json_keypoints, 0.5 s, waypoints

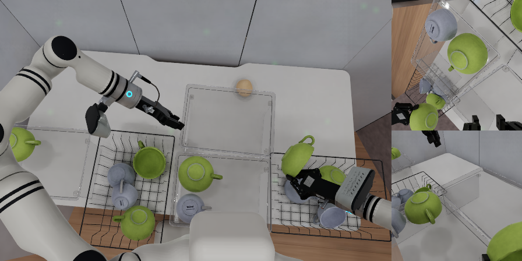R 241 -190 229, 39 65 -65, 82 -56 -7, 7. L 345 131 298, -12 -70 -71, 67 47 -58, 31. Camera 104 59 1032, 29 3 -96, 9 -100 0
{"right": {"points": [194.9, -268.6, 307.0, 230.1, -182.5, 230.0, 252.5, -197.8, 228.0]}, "left": {"points": [360.0, 214.9, 382.7, 362.5, 143.0, 283.4, 328.5, 119.3, 312.6]}}

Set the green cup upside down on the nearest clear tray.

{"right": {"points": [189.2, -219.1, 301.3, 238.3, -120.6, 252.4, 255.0, -131.5, 251.3]}, "left": {"points": [373.3, 126.9, 368.8, 373.9, 29.5, 294.0, 346.0, 12.2, 334.6]}}
